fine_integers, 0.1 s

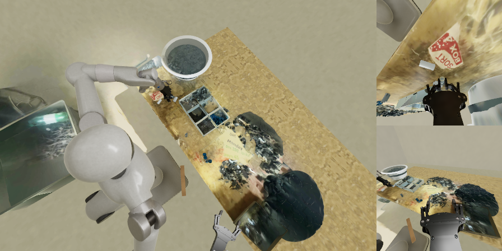R 259 -414 252, 88 40 -26, 42 -91 2, 71. L 412 291 17, 29 -22 -93, 59 81 0, 12. Camera 212 -193 1046, 17 24 -96, 82 -57 0
25939,-41440,25216,-22584,-5145,-17329,7060,41216,29096,1738,8691,26522,-1666,1233

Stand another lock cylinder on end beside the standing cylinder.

25939,-41440,25216,-22584,-5145,-17329,7060,41216,29207,3287,8619,26570,-1695,0
